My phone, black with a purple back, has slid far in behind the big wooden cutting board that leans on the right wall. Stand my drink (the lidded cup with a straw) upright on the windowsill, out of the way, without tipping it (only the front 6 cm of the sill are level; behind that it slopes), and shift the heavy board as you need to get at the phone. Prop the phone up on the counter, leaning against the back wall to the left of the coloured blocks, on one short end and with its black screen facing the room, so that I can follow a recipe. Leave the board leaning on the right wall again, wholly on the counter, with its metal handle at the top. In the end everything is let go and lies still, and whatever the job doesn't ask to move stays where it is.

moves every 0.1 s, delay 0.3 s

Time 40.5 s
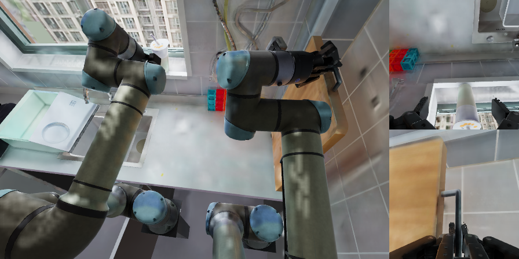C558 R589593355592526530528404498010 L445633413510585552402500519087

R523477496
R523477496
R523477496
R523477496
R523476496
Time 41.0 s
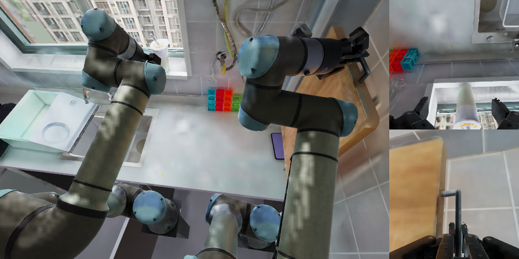C558 R600584353592527529528404498010 L445633413510585552402500519087

R523476496
R522477496
R522479497501500499490
R518481498
R515483498
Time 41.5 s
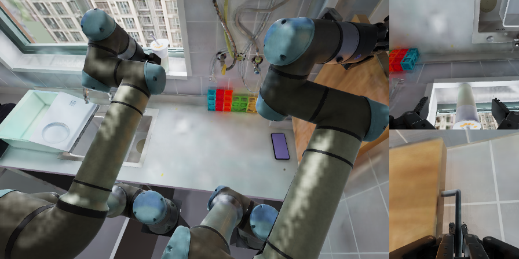C558 R610576352592526530529404497010 L445633413510585552402500519087

R508488499
R503493499
R499496500
R499495500
R499495500
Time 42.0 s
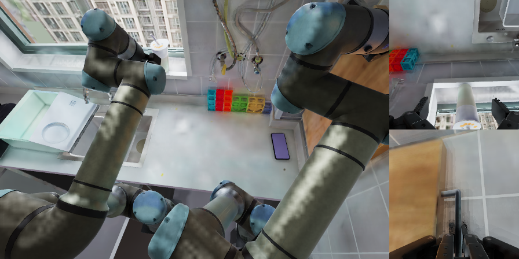C558 R616571351592526529528404497010 L445633413510585552402500519087

R499495500
R499496500
R499496499
R499496499 L507505502499500499500
R499496499 L527517506496500497500
R499496500 L556537510491500496500
R499496500 L584556510485500495500
R499496500 L605571503481500496500
R499496500 L619582490479499497500
R499496500 L626588473478498500500
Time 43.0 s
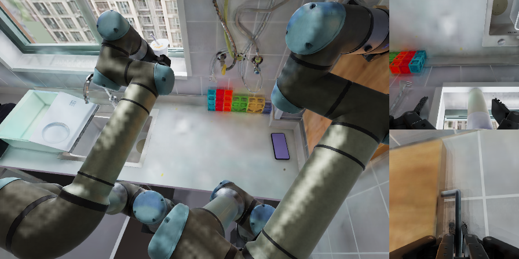C558 R616571351592526529528404497010 L462644415514589543402506519087

R500496500 L581558478486498501500
R500496499 L576557468487498504500
R500496500 L577563457487497506500
R499496500 L597580437484497509500
R499496500 L575568438487497509500
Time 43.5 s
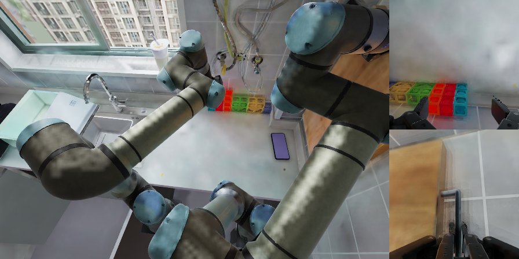C558 R616571351592526529528404497010 L506674407514597519402511514087

R499495499 L554552448491498508500
R499495499 L531534466495498506500
R499496499 L513516484498499503500
R499495500 L502505496
R499495500
